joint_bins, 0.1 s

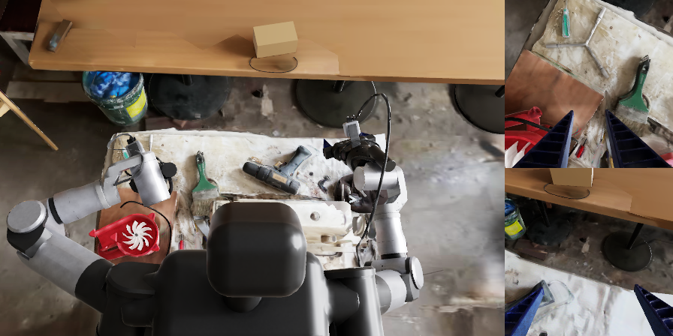R joints -17 -36 1 -89 -47 46 -106, 530 -319 169, 77 22 -61, 29 -96 3, 103. L joints -50 71 -50 -128 53 90 -7, 362 269 236, 34 19 -92, 49 -87 0, 39. Camera -27 -11 1427, 33 -1 -94, 0 -100 1

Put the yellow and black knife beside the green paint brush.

128 128 128 128 128 128 128 255 129 128 128 129 127 127 128 96
